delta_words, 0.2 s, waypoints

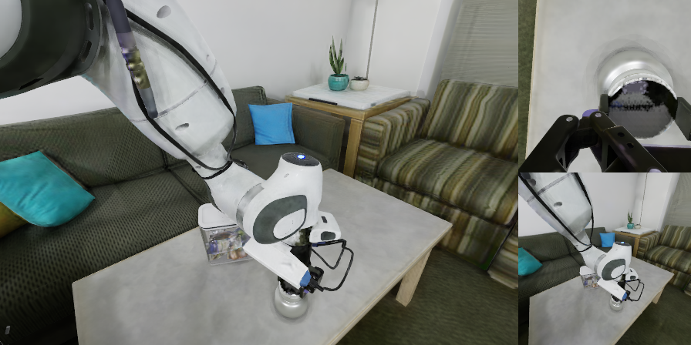R 66 546 418, -1 100 -1, -73 -1 69, 64. Camera 616, -1 48 88, 100 2 0

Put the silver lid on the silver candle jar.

R left 3 near 5 tipaway 0 close 14
